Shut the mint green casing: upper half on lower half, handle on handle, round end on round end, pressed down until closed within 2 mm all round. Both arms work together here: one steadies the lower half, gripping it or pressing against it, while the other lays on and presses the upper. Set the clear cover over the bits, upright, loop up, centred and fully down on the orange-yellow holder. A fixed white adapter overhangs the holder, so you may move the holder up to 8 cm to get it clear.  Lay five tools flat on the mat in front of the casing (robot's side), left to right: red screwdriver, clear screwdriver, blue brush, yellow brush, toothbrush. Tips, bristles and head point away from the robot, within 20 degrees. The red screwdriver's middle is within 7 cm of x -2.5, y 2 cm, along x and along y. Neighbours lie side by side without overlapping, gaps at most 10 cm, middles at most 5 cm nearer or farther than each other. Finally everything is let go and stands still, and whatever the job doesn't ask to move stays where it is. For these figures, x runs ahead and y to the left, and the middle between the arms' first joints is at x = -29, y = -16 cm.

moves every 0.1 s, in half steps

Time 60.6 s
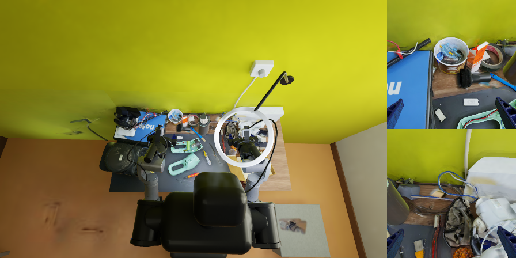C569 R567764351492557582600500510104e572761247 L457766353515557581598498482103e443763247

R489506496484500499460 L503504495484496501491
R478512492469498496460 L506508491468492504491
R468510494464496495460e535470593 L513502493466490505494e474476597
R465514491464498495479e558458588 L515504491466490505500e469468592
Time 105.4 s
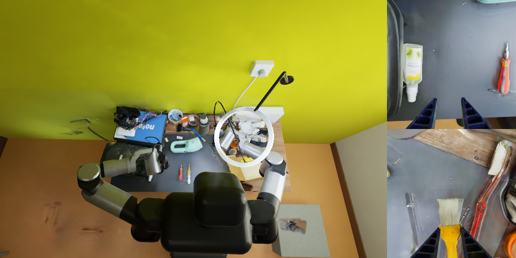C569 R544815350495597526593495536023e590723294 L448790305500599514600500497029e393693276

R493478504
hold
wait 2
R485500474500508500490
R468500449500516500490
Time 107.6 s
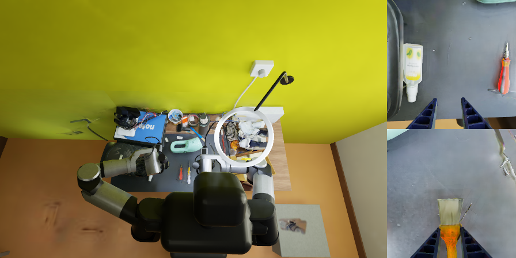C569 R518816311505596526600495499023e577738289 L448790305500599514600500497029e393693276

R493532487500504500490
R494526491
R492520491e488500502
R495516493e491498504
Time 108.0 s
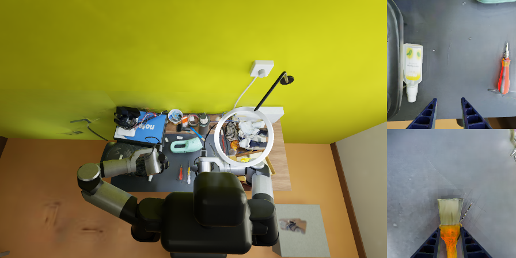C569 R517821309505596526600496497023e576739288 L448790305500599514600500497029e393693276

R495512497500502498490
R495510497
R495510497
R500512498
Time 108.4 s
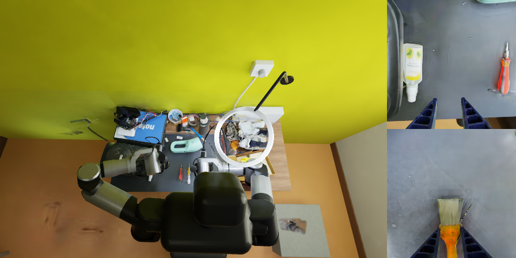C569 R516823308506597525600495496023e574740288 L448790305500599514600500497029e393693276

R498512500
R498508500
R498502500500500502514
R498500500500500502514
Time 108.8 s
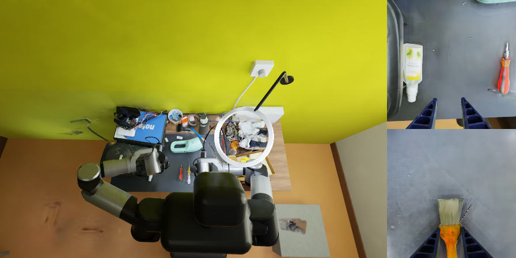C569 R516824308506597525600495496029e574740287 L448790305500599514600500497029e393693276

R500500502500500500512
hold
hold
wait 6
R508464511502498500500
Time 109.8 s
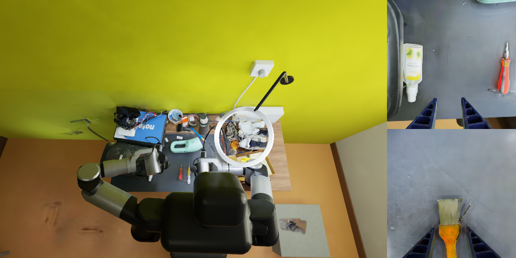C569 R516823308506597525600495496036e575740288 L448790305500599514600500497029e393693276

R516428521
R529444543505496503491
R538478556507494505491
R548496556505494503494
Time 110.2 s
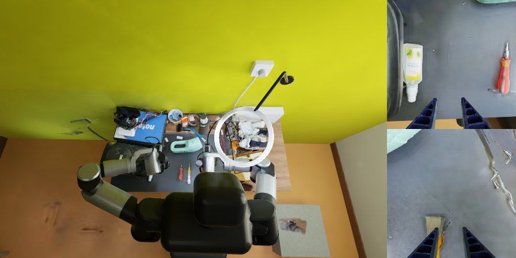C569 R523814317503596528600497500028e582734290 L448790305500599514600500497029e393693276

R543494555
R546494556496498501500
R546494556494498501500
R550496557492502500500
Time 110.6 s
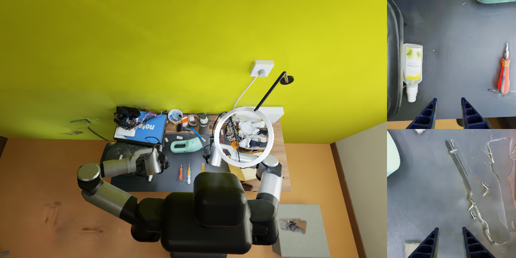C569 R531813328501597525600498503028e588729291 L448790305500599514600500497029e393693276

R552496555488502500500
R552494557487504498500
R556494556496502499500e512492500
R553496553505498503500e524496489
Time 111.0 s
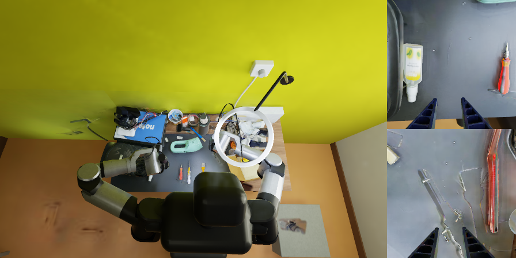C569 R541812339501598520600499504028e590726292 L448790305500599514600500497029e393693276

R552498545507500503500
R534498528
R527498521504500501500
R527498521
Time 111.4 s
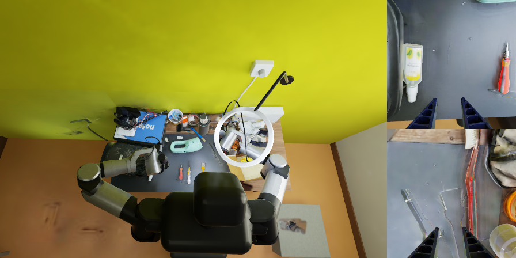C569 R548812345499597523600500505028e594725291 L448790305500599514600500497029e393693276

R531500520502500500500
R522500516502498500500
R519498515
R514498511502500502500
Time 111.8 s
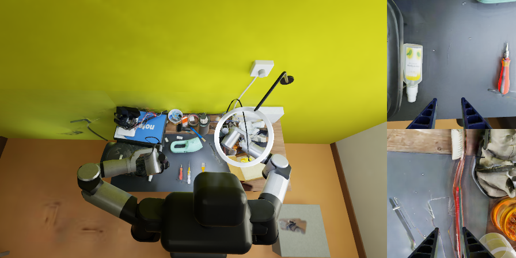C569 R552812348499597525600500506028e595724291 L448790305500599514600500497029e393693276

R514498511
R514500507
R511502506
R512500508
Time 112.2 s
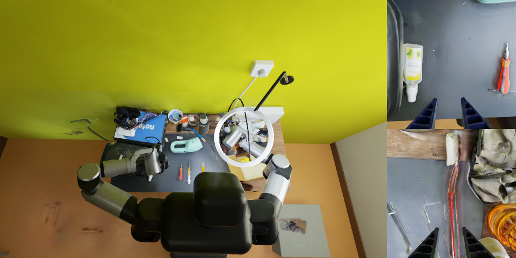C569 R553811350498597525600500506028e596723290 L448790305500599514600500497029e393693276

R512500508
R509498504
R504500501
R502500502
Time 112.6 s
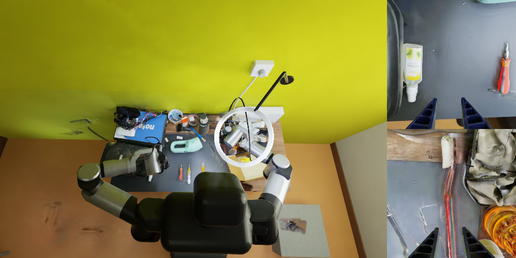C569 R555811351498597525600500506028e596723290 L448790305500599514600500497029e393693276

hold
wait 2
R498530502502500500500
R495558505
R498574500
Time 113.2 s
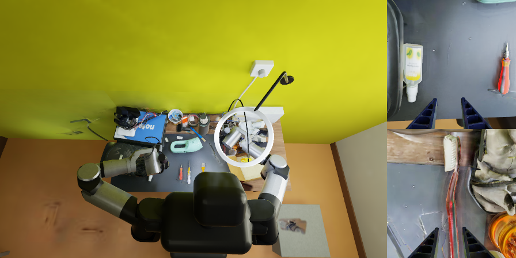C569 R553818352498596526600501506028e594726290 L448790305500599514600500497029e393693276

R502546502
R506526499
R504518501
R502514498500500500473
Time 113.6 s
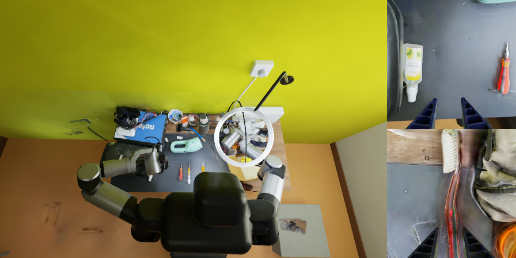C569 R554824353498596526600500506021e591729290 L448790305500599514600500497029e393693276

R504508497500500500473
R504504497500500500486
R502504498500500498490
R502502498500500498490
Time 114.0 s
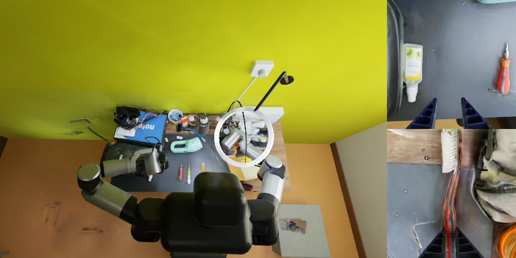C569 R553824353498596526600500506011e591728290 L448790305500599514600500497029e393693276

R504502497500500498490
R504458497
R504412497
R497430507
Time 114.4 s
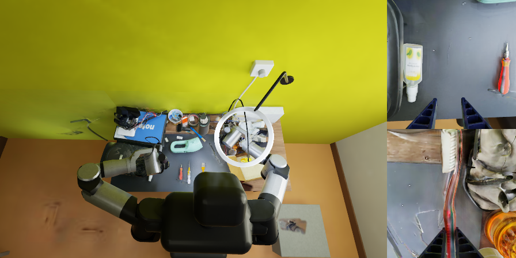C569 R554815352499597526600499506011e594725291 L448790305500599514600500497029e393693276

R493476505e504500497
Re499510494
hold
hold
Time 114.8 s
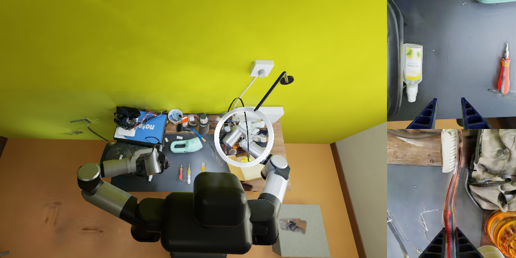C569 R554813352499596526600500506011e594725290 L448790305500599514600500497029e393693276

hold
R480498480496500501490
R459498457492500502490
R443498448492500502490
R465502466
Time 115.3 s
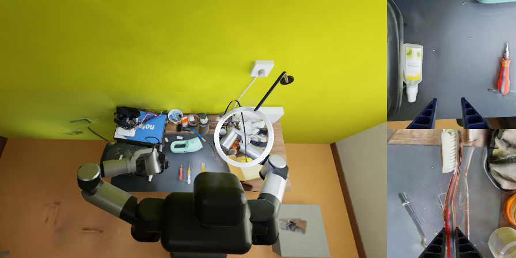C569 R546813345498598522600501505011e593726291 L448790305500599514600500497029e393693276

R467502466494500499490
R460500455491502498490
R444498446490500500490
R467498468
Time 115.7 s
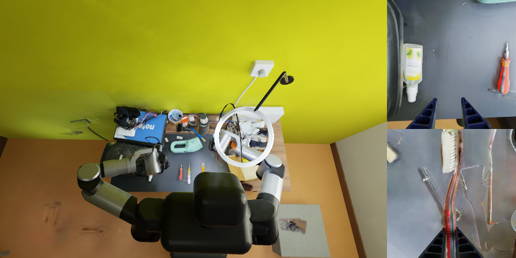C569 R539813336499599517600500504011e589728291 L448790305500599514600500497029e393693276

R473502465
R468504449496500501490
R456506433494498501490
R474502460e490522490
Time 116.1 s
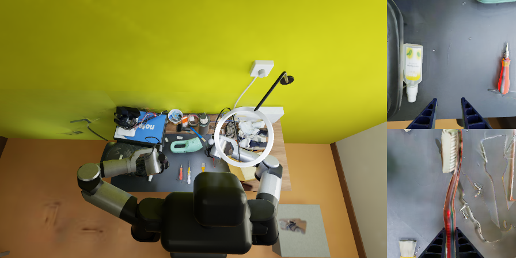C569 R532813327499599514600500503011e588731290 L448790305500599514600500497029e393693276

R483502456502498500490e502524481
R486502442506500501490
R481504424
R491502455502500500490
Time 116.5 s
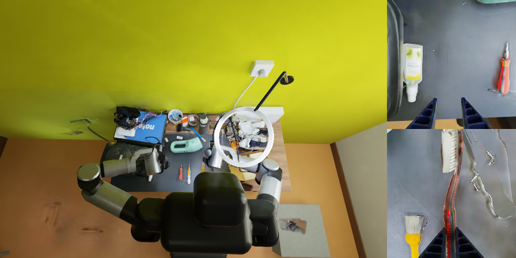C569 R530814316499599517600500503011e589735286 L448790305500599514600500497029e393693276

R493500456506500501490
R492500440510502500490
R491504426508500500490
R492502451
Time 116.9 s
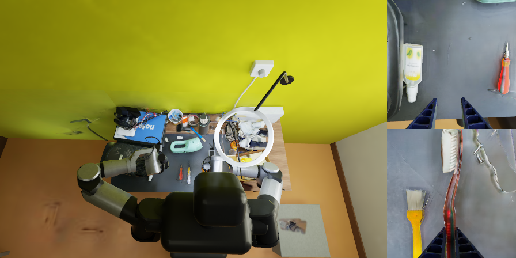C569 R528814306500597523600500502011e591738282 L448790305500599514600500497029e393693276

R496516470502498502490
R498528482
R500532480502500500490
R499526486
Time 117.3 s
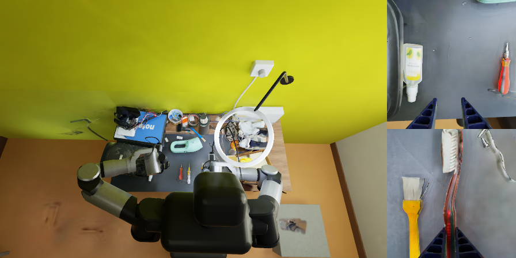C569 R528819302499597525600500502011e591741279 L448790305500599514600500497029e393693276

R498520488
R498516492
R498514492
R498512492
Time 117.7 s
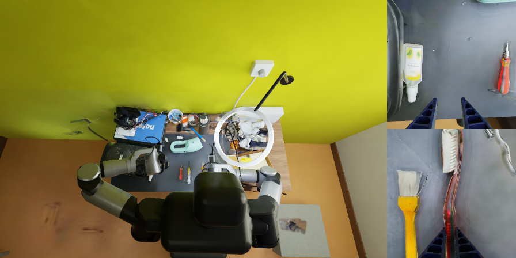C569 R528822301499597526600500502011e591742278 L448790305500599514600500497029e393693276

R499510494
R499510496
R500512498
R498508498
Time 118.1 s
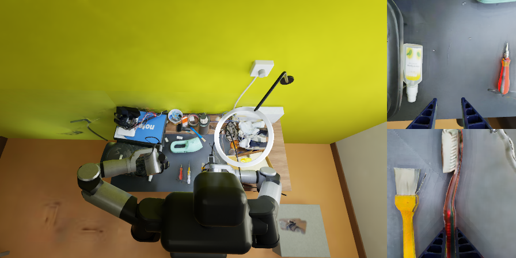C569 R528824300499597525600500502011e590743277 L448790305500599514600500497029e393693276

R500504498502500500514
R498502498502500500514
R498500498500500500511
hold
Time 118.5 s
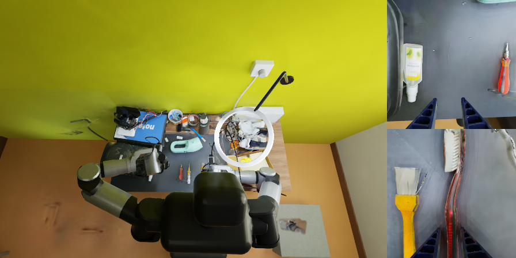C569 R527824300500597526600500502024e590743277 L448790305500599514600500497029e393693276

hold
hold
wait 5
R499466506498504500500
R501432514496510501500
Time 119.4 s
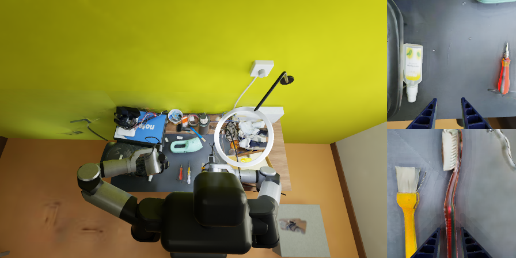C569 R528820300501597524600499500024e590743278 L448790305500599514600500497029e393693276

R497446535495522505506
R498478543493532505506
R500492549491538504500
R500494549488538502500
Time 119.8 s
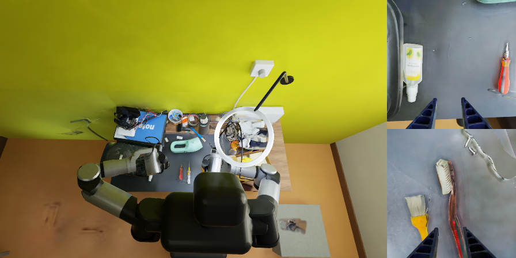C569 R527814308502598518597502478029e588740282 L448790305500599514600500497029e393693276

R500494551488538502500
R500496551489538504500e481482526
R500496549489536504500e481480528
R502496551488536502500
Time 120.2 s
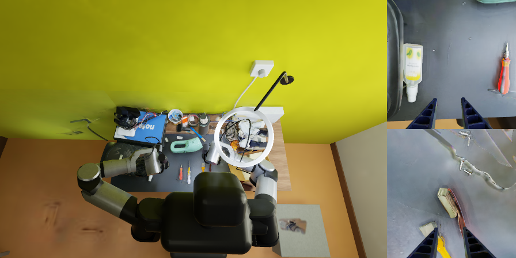C569 R527814318503600508588501453029e583738287 L448790305500599514600500497029e393693276

R497498558489538504500
R497498568491538506500
R496500572493538505500
R494502573493536505500
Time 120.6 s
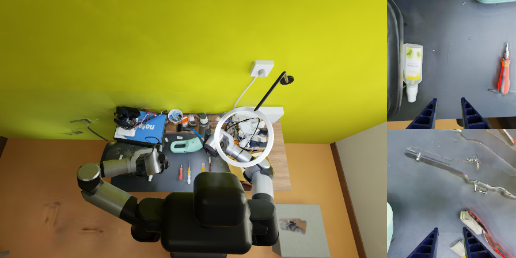C569 R526813331500600501573500431029e576735291 L448790305500599514600500497029e393693276

R498502549495524505500
R497502547495526507500
R492504555496532509500
R494500544498536511500
